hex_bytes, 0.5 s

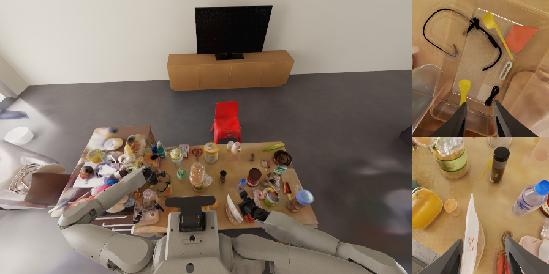R 204 1091 355, -35 71 62, 87 0 49, 45. L -425 1230 559, 1 99 12, 36 11 -93, 29. Camera 1395, -1 77 64, 100 2 0

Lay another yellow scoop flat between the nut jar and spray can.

8008008008008008007D765D7428E787B65B857AA2
